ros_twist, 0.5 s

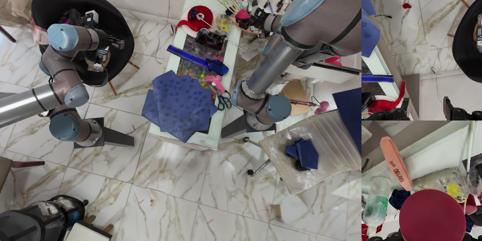R 548 -421 122, 67 52 -53, -61 79 1, 58. L 368 219 265, 50 -29 -82, 50 86 0, 53. Camera -165 -27 1014, 18 -1 -98, -9 -100 -1

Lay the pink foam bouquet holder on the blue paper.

right_twist: {linear: {x: 0.001, y: -0.001, z: 0.060}, angular: {x: 0.10, y: -0.12, z: 0.00}}
right_gripper: {position: 0.018}
left_twist: {linear: {x: 0.000, y: 0.000, z: 0.000}, angular: {x: 0.00, y: 0.00, z: 0.00}}
left_gripper: {position: 0.053}
